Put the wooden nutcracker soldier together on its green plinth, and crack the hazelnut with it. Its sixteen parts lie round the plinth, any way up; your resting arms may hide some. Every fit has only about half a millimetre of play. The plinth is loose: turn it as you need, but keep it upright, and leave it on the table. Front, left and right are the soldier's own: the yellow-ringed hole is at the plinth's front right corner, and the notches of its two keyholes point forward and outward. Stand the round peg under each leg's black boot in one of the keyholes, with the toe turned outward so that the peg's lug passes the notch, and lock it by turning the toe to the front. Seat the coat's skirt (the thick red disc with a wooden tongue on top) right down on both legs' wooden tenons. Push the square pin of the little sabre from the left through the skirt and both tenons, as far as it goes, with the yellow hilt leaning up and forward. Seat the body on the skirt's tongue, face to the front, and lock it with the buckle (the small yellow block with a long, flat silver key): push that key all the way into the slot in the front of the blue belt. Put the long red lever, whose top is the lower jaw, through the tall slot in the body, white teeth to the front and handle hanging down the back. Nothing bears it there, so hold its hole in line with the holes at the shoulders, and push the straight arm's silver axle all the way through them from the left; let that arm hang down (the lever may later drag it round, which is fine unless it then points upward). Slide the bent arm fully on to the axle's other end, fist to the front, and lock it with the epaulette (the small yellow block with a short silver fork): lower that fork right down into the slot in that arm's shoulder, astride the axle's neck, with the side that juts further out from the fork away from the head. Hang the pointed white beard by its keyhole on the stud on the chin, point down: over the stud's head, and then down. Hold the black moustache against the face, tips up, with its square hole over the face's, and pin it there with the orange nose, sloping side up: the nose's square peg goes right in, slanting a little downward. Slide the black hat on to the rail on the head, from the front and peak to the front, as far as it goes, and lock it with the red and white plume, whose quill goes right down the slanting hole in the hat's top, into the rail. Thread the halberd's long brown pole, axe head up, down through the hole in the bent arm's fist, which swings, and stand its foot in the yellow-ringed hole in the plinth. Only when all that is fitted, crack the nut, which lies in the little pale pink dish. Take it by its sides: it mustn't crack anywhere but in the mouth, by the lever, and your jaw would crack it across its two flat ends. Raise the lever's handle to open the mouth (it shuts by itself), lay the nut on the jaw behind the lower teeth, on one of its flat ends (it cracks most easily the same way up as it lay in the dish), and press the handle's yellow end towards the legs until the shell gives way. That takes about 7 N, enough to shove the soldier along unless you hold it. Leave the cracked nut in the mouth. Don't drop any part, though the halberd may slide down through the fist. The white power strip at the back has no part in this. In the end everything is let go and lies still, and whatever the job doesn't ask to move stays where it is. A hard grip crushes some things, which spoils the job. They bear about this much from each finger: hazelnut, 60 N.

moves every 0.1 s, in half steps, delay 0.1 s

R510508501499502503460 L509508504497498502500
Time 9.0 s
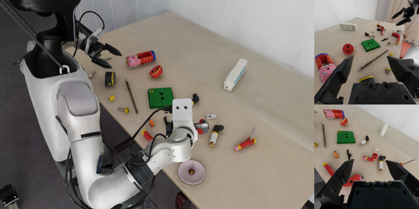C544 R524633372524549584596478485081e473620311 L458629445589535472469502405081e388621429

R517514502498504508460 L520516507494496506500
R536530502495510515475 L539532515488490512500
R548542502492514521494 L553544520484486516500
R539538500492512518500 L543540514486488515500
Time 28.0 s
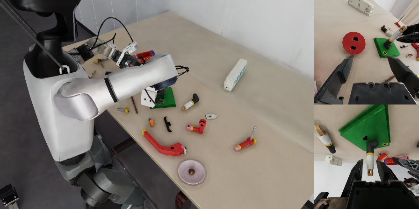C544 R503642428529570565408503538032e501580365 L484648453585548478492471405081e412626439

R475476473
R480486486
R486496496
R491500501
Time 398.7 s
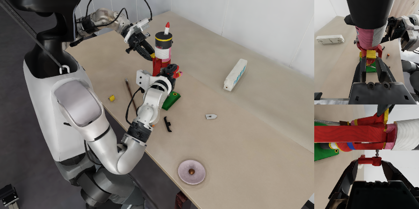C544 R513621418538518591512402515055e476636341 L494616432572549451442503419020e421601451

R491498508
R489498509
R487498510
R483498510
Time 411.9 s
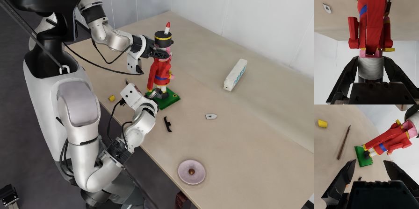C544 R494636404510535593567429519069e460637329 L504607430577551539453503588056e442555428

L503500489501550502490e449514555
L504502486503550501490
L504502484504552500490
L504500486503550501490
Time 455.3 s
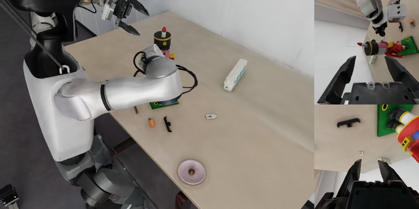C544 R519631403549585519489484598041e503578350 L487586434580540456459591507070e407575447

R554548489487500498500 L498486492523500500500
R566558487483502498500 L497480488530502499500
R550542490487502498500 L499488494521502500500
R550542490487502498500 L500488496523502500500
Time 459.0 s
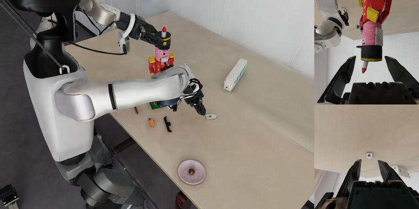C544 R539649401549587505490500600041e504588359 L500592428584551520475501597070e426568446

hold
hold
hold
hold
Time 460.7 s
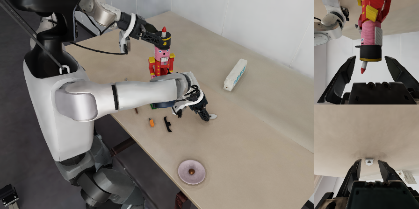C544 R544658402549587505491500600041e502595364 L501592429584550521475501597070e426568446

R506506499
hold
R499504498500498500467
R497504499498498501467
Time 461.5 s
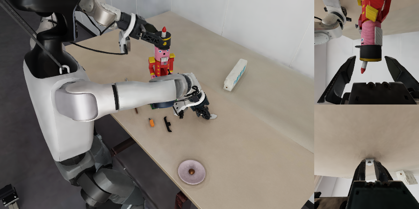C544 R545658402549587505492499600019e502596365 L501592429584550521475501597070e426568446

R496502500
hold
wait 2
R498496501
R498492501
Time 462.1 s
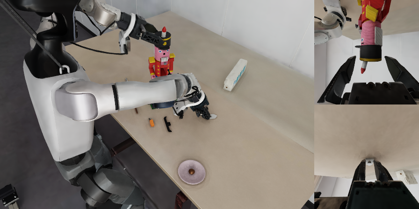C544 R545658402549587505491499600019e502595364 L501592429584550521475501597070e426568446

R500478500
R501466502
R499456503504504502490
R495454507508508507490
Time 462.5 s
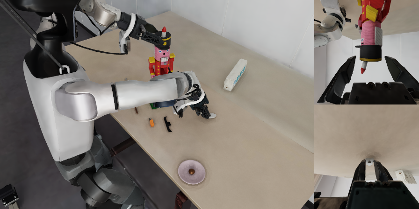C544 R544655401548588504491501600019e503593363 L501592429584550521475501597070e426568446

R484454512516516516490
R478456513520520523490
R471456517526524529490
R470456520527526531490
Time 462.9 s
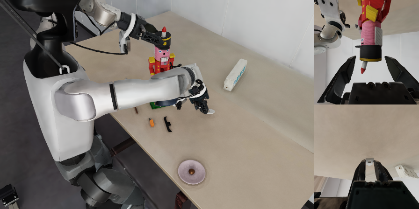C544 R540648401537593507502492600019e504589360 L501592429584550521475501597070e426568446

R468456521528528532490
R468456521528528532490
R467454519528528532490
R466454522528528532490
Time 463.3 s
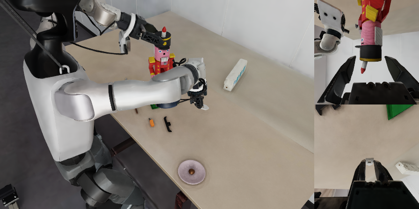C544 R535643402520597514521482596019e504587356 L501592429584550521475501597070e426568446

R466452522529528534490
R465452523529528534490
R465454520529528534490
R465456520529528534490
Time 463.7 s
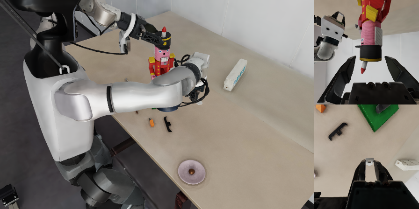C544 R529637404504596526541474588019e505586352 L501592429584550521475501597070e426568446

R465456520529528534490
R464456518527528535490
R464454518527528535490
R465454520527528535490
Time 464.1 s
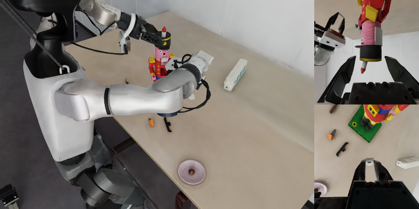C544 R524631406491591540560473575019e505585346 L501592429584550521475501597070e426568446

R465454520527528535490
R466454517527528535490e498508469
R464452518529528534490e497508467
R465446520530528531490
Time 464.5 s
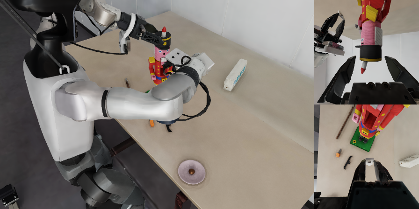C544 R518626407481582554577479560019e504585341 L501592429584550521475501597070e426568446

R467444519528528532490
R466450517526526533490
R466452517526526533490
R465450516526526533490
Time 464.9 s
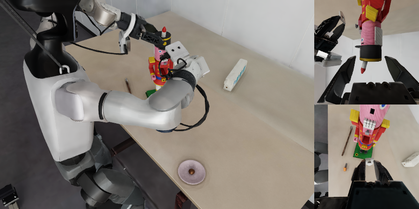C544 R513619409477569569589487543019e503585336 L501592429584550521475501597070e426568446

R466452517526524533490
R466454517524522530490
R476464519519516521490
R482470517513510514490
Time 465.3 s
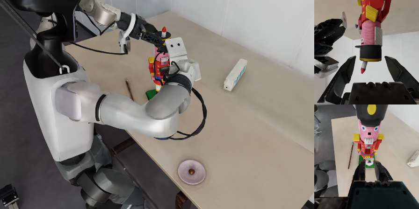C544 R507614412476556580596499529019e502586332 L501592429584550521475501597070e426568446

R488478516509506508490
R491482512507504505490
R492484514505502501490
R495486515
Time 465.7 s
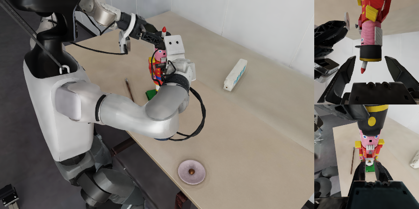C544 R506613414477552582596502526019e502586332 L501592429584550521475501597070e426568446

R497488511
R500486507
R502486503
R502486503
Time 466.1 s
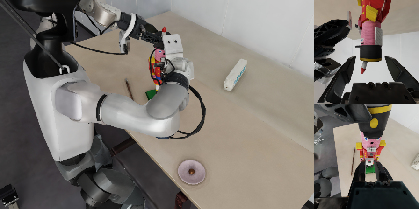C544 R505613415476553582596502527019e502586333 L501592429584550521475501597070e426568446

R502486503
R502486503
R502488503
R501492502
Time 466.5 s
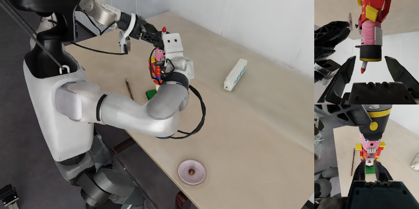C544 R505611415476552582596502527019e502586333 L501592429584550521475501597070e426568446

hold
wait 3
L505502501
L511506503
L518510508
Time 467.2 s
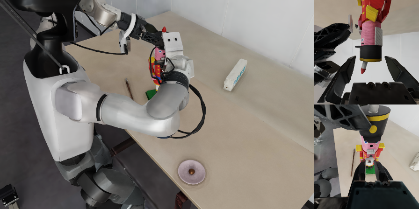C544 R505611415477551583596501526019e502586333 L501593429583551521475501597070e427569446

L521512508
L521508508500498500500
L518506508
L516504507
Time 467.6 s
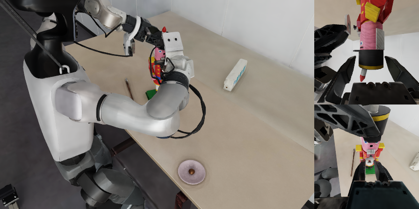C544 R505611415477551583596501526019e502586333 L504595430583552521475501597070e430570446

L515506505
L511502503
L511500503
L511500503
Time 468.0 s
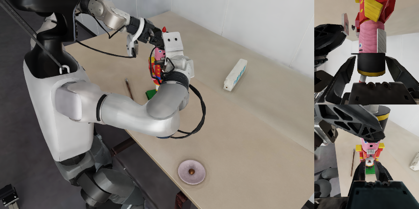C544 R505611415477551583596501526019e502586333 L507597431583552522474501597070e432570446

L508500502
L504498502
L500496500499500498474
L500496500499500498474
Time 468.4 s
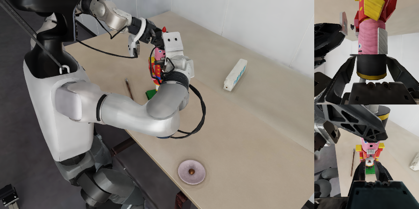C544 R505611415477551583596501526019e502586333 L507597431583552522474501597059e432570446

L500496500499500498485
L500496500499500498490
L500496500499500498490
L502498499499500498490
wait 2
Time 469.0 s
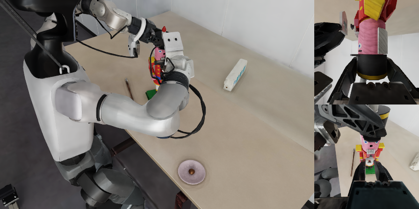C544 R505611415477551583596501526019e502586333 L507597431583552522474501596054e432570446

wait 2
R501500502
R502500503
R502500508501502502490
R503500510
R503500510
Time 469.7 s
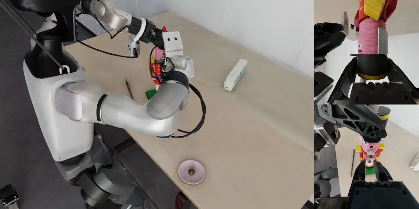C544 R505611416477551583596501526019e502586334 L508597431583551522474501597054e432570446

R502500508
R502500503
hold
hold
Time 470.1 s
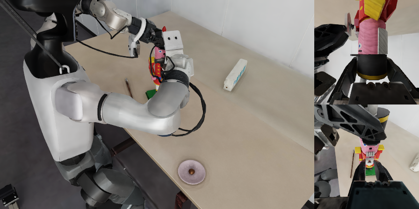C544 R505611417477551583597502526019e503586335 L508597431583551522474501597054e432570446

hold
R503502501500502500490
hold
hold
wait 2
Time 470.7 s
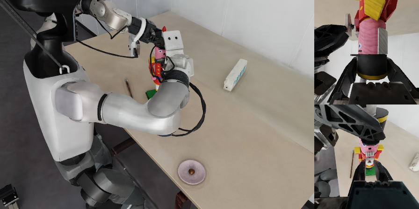C544 R506611417478551583597501525019e503586335 L508597431583551522474501597054e432570446

hold
hold
R502502499
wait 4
R499502503
R500502504
R499502505
R500500504
R500500507
R499500510
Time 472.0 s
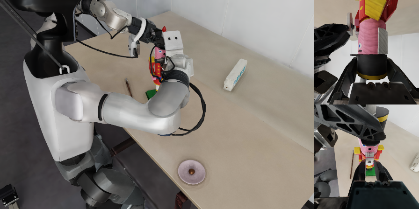C544 R506611418477551583597502525019e503587336 L508597431583551522474501597054e432570446

R497498511
R495498512
R496498509
R500498504
